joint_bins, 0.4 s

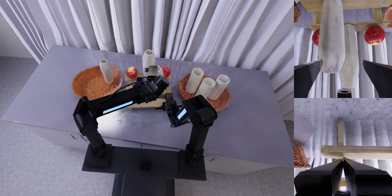R joints 27 106 25 46 15 9, 358 -114 66, 81 15 -57, -18 98 0, 0. L joints -52 93 76 -26 -45 -34, 358 -5 307, 87 4 -49, -5 100 1, 83. Camera -190 -5 990, 53 2 -85, 7 -100 2

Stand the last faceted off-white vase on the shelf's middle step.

128 128 128 127 128 128 0 183 98 69 180 158 161 255
